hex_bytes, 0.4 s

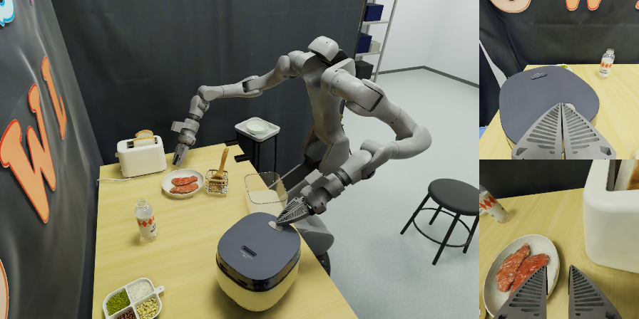R -328 886 1262, -34 73 -59, -61 30 73, 40. L 133 732 699, -82 50 -30, -34 0 94, 0. Camera 953, 0 56 83, 100 0 0

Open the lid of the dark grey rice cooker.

800800800800800800AB07B97FD82D800800800FFF
